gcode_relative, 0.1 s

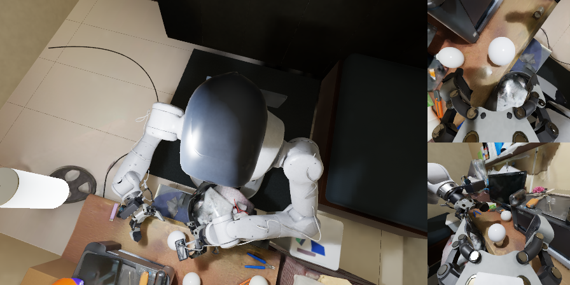R 389 -197 238, 59 80 14, 81 -57 -14, 121. L 379 -52 154, 39 -52 -76, -80 -60 0, 121. Camera 242 15 1123, -30 -10 -95, -30 95 0

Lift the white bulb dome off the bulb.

T1 G91 G1 X-0.3 Y1.0 Z-1.5 A-0.2 B0.1 C0.1 S120.6
T2 G91 G1 X-1.0 Y-2.4 Z-1.1 A0.0 B-0.1 C-0.6 S120.6
